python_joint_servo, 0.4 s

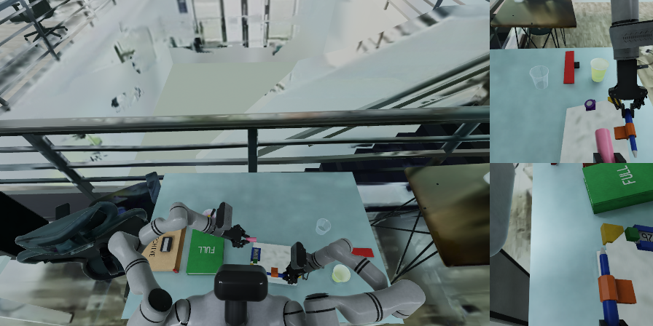R joints 12 56 -114 -114 -75 -68 127, 176 -189 130, -10 52 -85, 98 -11 -18, 16. L joints -53 -75 104 106 79 73 -157, 280 -18 282, 0 -70 -71, -100 0 -1, 18. Camera -72 -48 1233, 62 4 -78, 2 -100 -3
right.servo_j([0.208, 0.969, -1.996, -1.992, -1.309, -1.190, 2.209])
right.gripper.move(0.016)
left.servo_j([-0.932, -1.305, 1.819, 1.857, 1.384, 1.269, -2.734])
left.gripper.move(0.018)

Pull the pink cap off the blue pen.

right.servo_j([0.201, 1.120, -2.133, -1.836, -1.390, -1.184, 2.126])
right.gripper.move(0.000)
left.servo_j([-0.712, -1.431, 1.842, 1.795, 1.405, 1.176, -2.462])
left.gripper.move(0.000)
